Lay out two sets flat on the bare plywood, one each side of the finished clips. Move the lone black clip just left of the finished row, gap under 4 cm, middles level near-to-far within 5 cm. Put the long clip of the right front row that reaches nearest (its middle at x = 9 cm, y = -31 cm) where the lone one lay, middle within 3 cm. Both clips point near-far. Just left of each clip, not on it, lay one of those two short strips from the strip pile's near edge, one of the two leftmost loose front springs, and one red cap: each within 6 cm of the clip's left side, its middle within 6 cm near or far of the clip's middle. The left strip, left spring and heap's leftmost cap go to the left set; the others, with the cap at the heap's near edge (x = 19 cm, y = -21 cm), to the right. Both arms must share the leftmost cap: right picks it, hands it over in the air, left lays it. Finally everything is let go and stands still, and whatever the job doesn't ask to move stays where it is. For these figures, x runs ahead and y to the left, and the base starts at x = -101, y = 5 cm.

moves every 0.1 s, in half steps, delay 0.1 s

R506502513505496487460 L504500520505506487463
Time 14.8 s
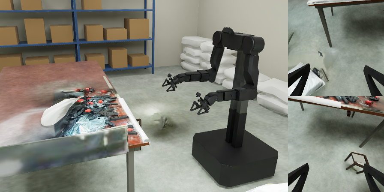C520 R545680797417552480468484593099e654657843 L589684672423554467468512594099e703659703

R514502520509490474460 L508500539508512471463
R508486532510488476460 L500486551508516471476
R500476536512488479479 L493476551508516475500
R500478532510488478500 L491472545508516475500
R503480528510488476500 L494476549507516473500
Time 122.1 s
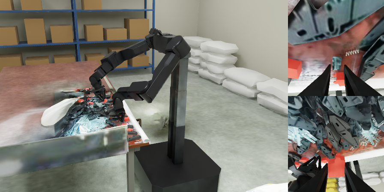C520 R425667687534594496510500599029e437594748 L460696661515598511470494595023e500616610

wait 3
L500490500
L498478499
L496454501
L499438502
L501454504503504503500
L505480498
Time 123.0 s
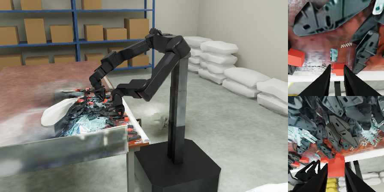C520 R425667687534594496510500599029e437594748 L458688662515598511470494595023e498613609

L510498489
L510500489
L510498491
L510500491
L506500494
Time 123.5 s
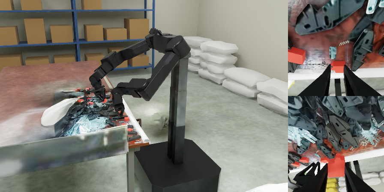C520 R425667687534594496510500599029e437594748 L458687662515598511470494595023e498612609

L505500498
hold
hold
hold
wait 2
L492488510499504515525
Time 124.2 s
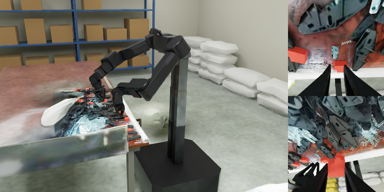C520 R425667687534594496510500599029e437594748 L459687661515598511470494595023e499612608

L485476518497506528525
L488468530496510535515
L492470535499512534500
L492470535499512534500
L490472530497510533500
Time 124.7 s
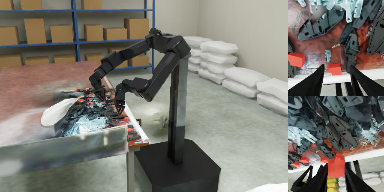C520 R425667687534594496510500599029e437594748 L454681665489599506478492597046e500613607

L491472531497510533500
L493472533497512533500
L496476535498512531500
L495476534498512531500
L495476534498512531500
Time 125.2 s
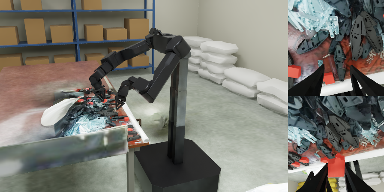C520 R425667687534594496510500599029e437594748 L449673670459591504489491599046e502616608

L495474534497512533500e512526513
L496476537498510531500e514528515
L499482540498510529500
L491476537497512533500
L491474539498512531500
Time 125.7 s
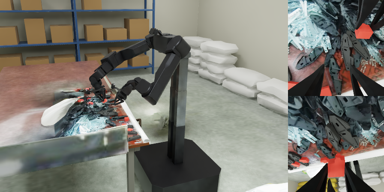C520 R425667687534594496510500599029e437594748 L445665674430572503500496600046e505621610

L489476543498512531500
L488478547498512531500
L482490545498510523500
L477502536499506515500
L473506524498502512500e502522526
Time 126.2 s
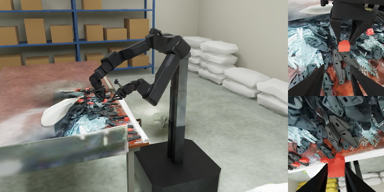C520 R425667687534594496510500599029e437594748 L441660682416553509510499600046e505623612

L480508516497500508500e504518520
L484514509
L480508510
L477506511
L479508512
